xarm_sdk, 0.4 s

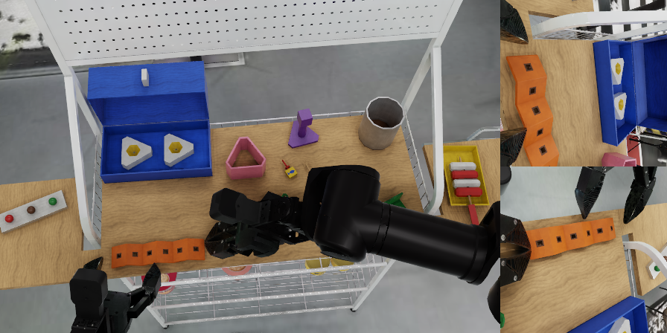R 457 102 133, 15 62 -77, 97 -23 0, 0. L 445 260 116, 80 -17 -57, -21 -98 0, 94. Camera 146 60 1100, 43 -5 -90, -11 -99 0
right.set_servo_cartesian([457.1, 101.9, 133.5, -179.9, -39.5, 76.5])
right.set_gripper_position(0)
left.set_servo_cartesian([445.3, 259.9, 116.3, 179.6, -55.3, -11.6])
left.set_gripper_position(846)

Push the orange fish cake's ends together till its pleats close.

right.set_servo_cartesian([455.4, 105.2, 112.9, -178.6, -39.3, 76.2])
left.set_servo_cartesian([442.1, 249.8, 97.7, 179.7, -55.0, -11.5])
left.set_gripper_position(848)
